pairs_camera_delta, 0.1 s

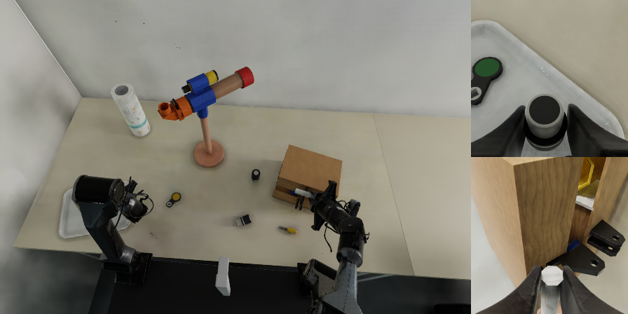R 263 134 910, -19 -27 94, -27 94 21, 16. L -468 142 1031, -67 -15 73, 57 -73 37, 33. Camera 1021, 1 -48 -88

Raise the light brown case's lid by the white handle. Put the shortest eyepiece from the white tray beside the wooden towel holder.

R: position x=+9 y=-40 z=-24 rotation rx=+1.6 ry=+0.4 rz=+0.4 grip=-16 | L: position x=+2 y=-7 z=-2 rotation rx=+0.2 ry=+7.1 rz=-4.1 grip=-33
